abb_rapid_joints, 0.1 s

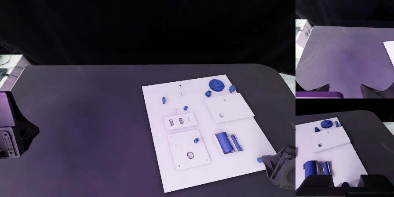R joints -23 57 22 -1 -8 -6, 264 -345 55, 79 -20 -58, -24 -97 1, 12. L joints 0 71 71 -42 -1 1, 332 256 214, 74 2 -68, 1 -100 -2, 73. Camera 215 6 491, 55 -5 -84, -8 -100 1
T_ROB_R: MoveAbsJ [-23.2,56.7,21.6,-1.1,-7.5,-5.7], vmax, fine, tool0;
T_ROB_R: g_MoveTo 12.5;
T_ROB_L: MoveAbsJ [0.5,71.4,70.9,-41.8,-0.9,0.8], vmax, fine, tool0;
T_ROB_L: g_MoveTo 73.3;

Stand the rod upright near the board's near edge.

T_ROB_R: MoveAbsJ [-23.4,57.0,20.6,-0.1,-8.3,-5.7], vmax, fine, tool0;
T_ROB_R: g_MoveTo 0.0;
T_ROB_L: g_MoveTo 73.9;
